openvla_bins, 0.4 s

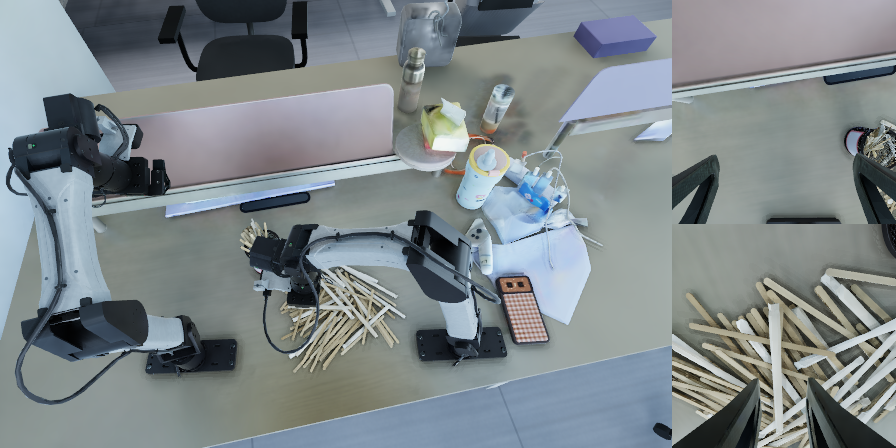R -71 169 866, -4 52 85, 5 -85 52, 33. L -390 -80 740, -2 6 100, 100 -3 2, 98. Camera 896, -1 -52 -85

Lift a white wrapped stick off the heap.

128 128 128 128 128 127 87 128 128 128 128 128 128 255
